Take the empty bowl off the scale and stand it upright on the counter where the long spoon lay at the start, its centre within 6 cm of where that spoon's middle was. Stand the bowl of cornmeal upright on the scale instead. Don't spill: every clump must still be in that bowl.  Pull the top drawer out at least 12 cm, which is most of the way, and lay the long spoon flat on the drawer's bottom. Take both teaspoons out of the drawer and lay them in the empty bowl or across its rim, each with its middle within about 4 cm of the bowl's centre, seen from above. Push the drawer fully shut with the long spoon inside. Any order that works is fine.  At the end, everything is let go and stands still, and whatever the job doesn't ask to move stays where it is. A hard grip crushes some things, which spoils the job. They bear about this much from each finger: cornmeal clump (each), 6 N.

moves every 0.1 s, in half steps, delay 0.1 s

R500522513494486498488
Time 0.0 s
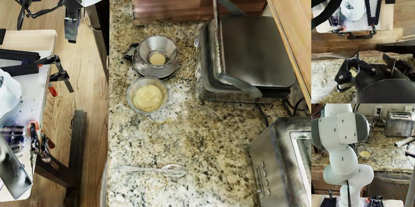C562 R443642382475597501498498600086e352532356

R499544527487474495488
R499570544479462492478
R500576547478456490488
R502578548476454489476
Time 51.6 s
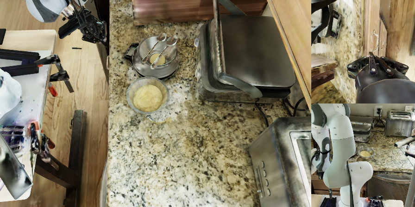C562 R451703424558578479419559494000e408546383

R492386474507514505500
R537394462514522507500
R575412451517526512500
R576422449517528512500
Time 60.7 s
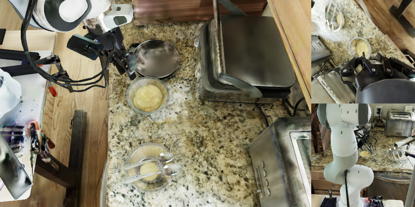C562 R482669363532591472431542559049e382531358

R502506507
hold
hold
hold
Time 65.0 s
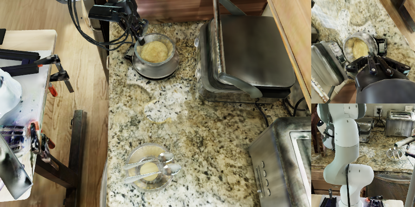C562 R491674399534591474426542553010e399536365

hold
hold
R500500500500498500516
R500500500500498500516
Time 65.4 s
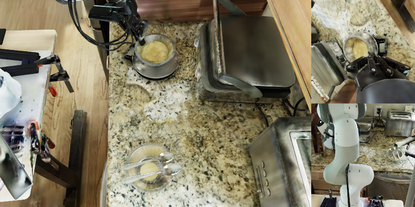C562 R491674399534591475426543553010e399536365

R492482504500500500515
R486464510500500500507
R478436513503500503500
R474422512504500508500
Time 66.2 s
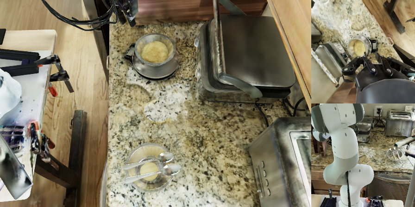C562 R476648400526595481423532555046e371531363

R472486494502500505517
R490498498501500503510
hold
hold
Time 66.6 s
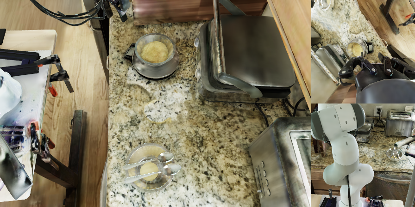C562 R473647400524595482422530555059e364531361

hold
hold
hold
hold
hold
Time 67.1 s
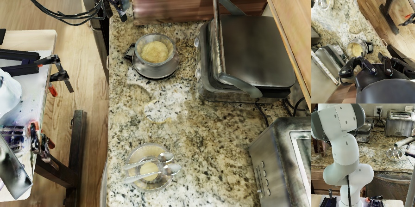C562 R473647400524595482422530555059e364531361

hold
hold
hold
hold
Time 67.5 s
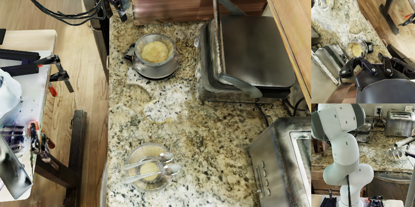C562 R473647400524595482422530555059e364531361

hold
hold
hold
hold
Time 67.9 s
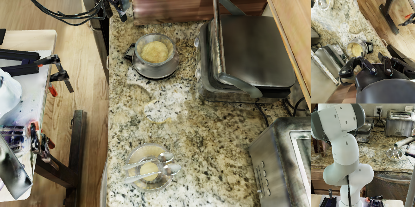C562 R473647400524595482422530555059e364531361

done
